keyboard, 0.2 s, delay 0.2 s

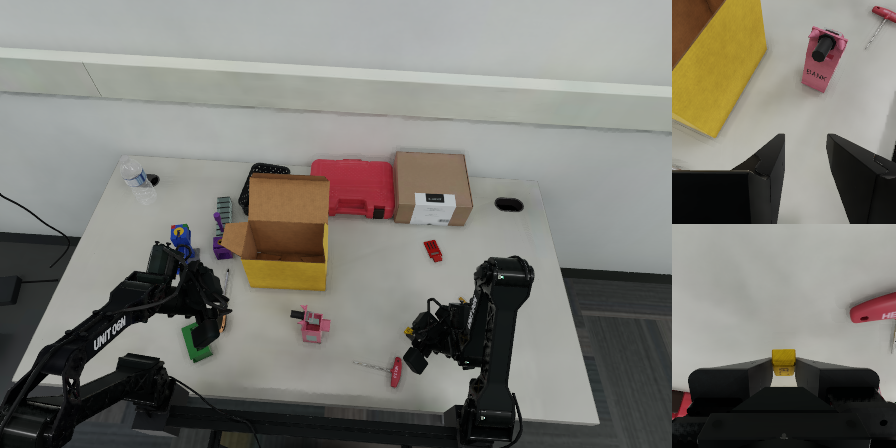R 230 1081 360, -51 75 43, -64 1 -77, 19. L -237 898 361, 59 77 23, 36 0 -93, 24. Camera 1136, 2 84 55, 100 -2 0

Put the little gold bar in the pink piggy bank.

R> a28 r9 w1 k1 q4 l1 x19
